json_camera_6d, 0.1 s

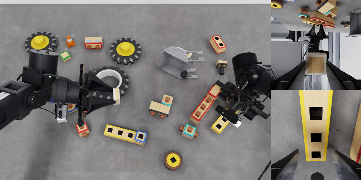R 323 52 773, 17 35 92, -71 -60 36, 51. L -60 15 611, 93 11 35, -10 -85 52, 31. Camera 716, 1 -51 -86
{"right": {"position": [0.323, 0.052, 0.773], "rotation": [-0.682, 0.716, -0.151, -0.713, -0.603, 0.358], "gripper": 0.051}, "left": {"position": [-0.060, 0.015, 0.611], "rotation": [-0.357, 0.515, 0.779, -0.096, -0.850, 0.517], "gripper": 0.031}}

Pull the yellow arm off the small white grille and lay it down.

{"right": {"position": [0.313, 0.041, 0.751], "rotation": [-0.675, 0.716, -0.178, -0.723, -0.594, 0.354], "gripper": 0.058}, "left": {"position": [-0.060, 0.015, 0.611], "rotation": [-0.357, 0.515, 0.779, -0.097, -0.850, 0.517], "gripper": 0.000}}
